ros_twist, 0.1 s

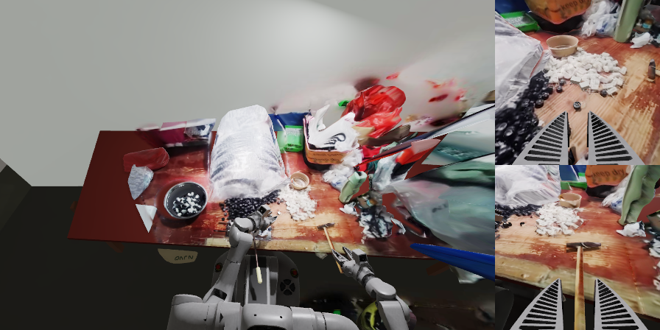R 392 -390 80, 74 20 -64, 26 -97 0, 50. L 569 -63 64, 57 -51 -64, -67 -74 0, 29. Camera -95 59 1326, 62 2 -78, 7 -100 2

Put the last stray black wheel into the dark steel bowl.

right_twist: {linear: {x: 0.000, y: 0.000, z: 0.000}, angular: {x: 0.00, y: 0.00, z: 0.00}}
right_gripper: {position: 0.052}
left_twist: {linear: {x: 0.085, y: -0.067, z: -0.076}, angular: {x: 0.00, y: 0.00, z: 0.00}}
left_gripper: {position: 0.031}
